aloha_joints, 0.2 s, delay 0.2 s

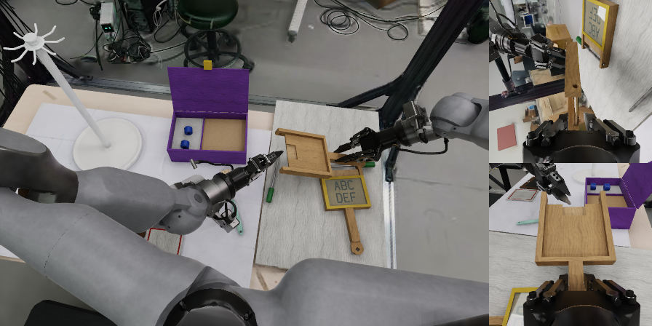R joints 32 53 -101 78 66 16 -47, 466 -10 95, -15 77 -62, 98 19 0, 22. L joints 137 22 -47 -120 26 22 -37, 421 147 144, 72 -64 -27, -6 33 -94, 23. Camera 6 173 872, 46 7 -88, 15 -99 0
[2.389, 0.382, -0.817, -2.097, 0.452, 0.377, -0.653, 0.26, 0.565, 0.934, -1.759, 1.369, 1.155, 0.273, -0.821, 0.25]

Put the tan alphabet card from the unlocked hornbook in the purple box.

[2.464, 0.466, -0.896, -2.078, 0.390, 0.418, -0.650, 0.25, 0.565, 0.934, -1.759, 1.369, 1.155, 0.273, -0.821, 0.00]
